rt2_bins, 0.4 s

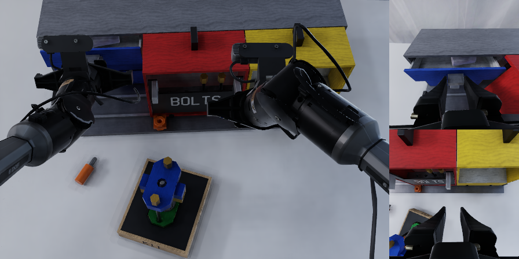R 351 -75 164, 42 7 -90, 6 -100 -5, 27. L 470 215 139, 87 5 -50, 5 -100 -1, 30. Camera -9 17 755, 48 0 -88, 1 -100 0

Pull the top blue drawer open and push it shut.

0 128 128 128 128 128 128 186 102 127 128 128 128 128 192
